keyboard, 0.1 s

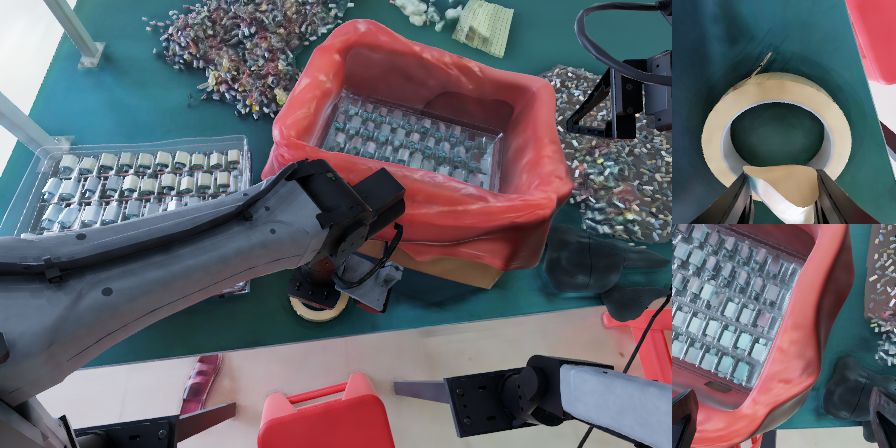R 330 238 258, -4 88 47, 99 -1 10, 98. L 5 485 136, 0 100 -1, -31 -1 -95, 37. Camera 547, 5 89 45, 100 -6 0

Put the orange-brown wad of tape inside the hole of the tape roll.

L> a2 f9 s3 j1 x1
